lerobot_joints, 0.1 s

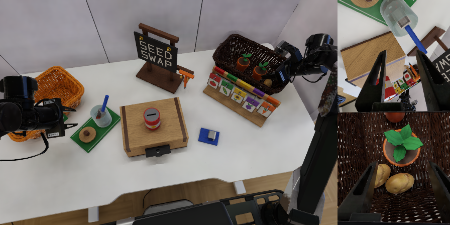R joints -27 143 -112 38 34 -54, 494 -481 90, 53 37 -76, 56 -83 -1, 65. L joints -3 111 -76 30 -20 -92, 385 248 166, 38 -36 -85, 91 -3 42, 39. Camera 45 7 757, 46 -9 -89, -18 -98 0
{"right_j1.pos": -26.7, "right_j2.pos": 143.2, "right_j3.pos": -111.9, "right_j4.pos": 37.8, "right_j5.pos": 34.4, "right_j6.pos": -54.4, "right_grip.pos": 66, "left_j1.pos": -2.8, "left_j2.pos": 110.8, "left_j3.pos": -75.5, "left_j4.pos": 30.1, "left_j5.pos": -19.7, "left_j6.pos": -92.4, "left_grip.pos": 40}

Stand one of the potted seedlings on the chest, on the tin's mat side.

{"right_j1.pos": -26.7, "right_j2.pos": 142.7, "right_j3.pos": -111.2, "right_j4.pos": 37.0, "right_j5.pos": 34.7, "right_j6.pos": -54.2, "right_grip.pos": 67, "left_j1.pos": -4.0, "left_j2.pos": 106.2, "left_j3.pos": -70.9, "left_j4.pos": 28.2, "left_j5.pos": -15.4, "left_j6.pos": -85.1, "left_grip.pos": 40}
